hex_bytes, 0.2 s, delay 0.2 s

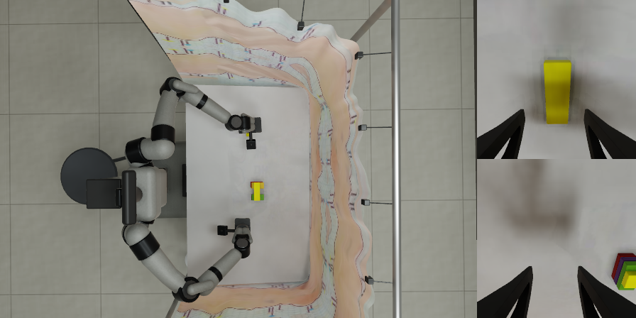R 2 1887 -300, 1 100 0, -1 0 100, 44. L 34 1942 163, -1 100 0, -100 -1 -6, 58. Camera 1991, -1 100 1, 100 1 0

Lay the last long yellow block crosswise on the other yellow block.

8008008008008008008177F88158A980680380157D
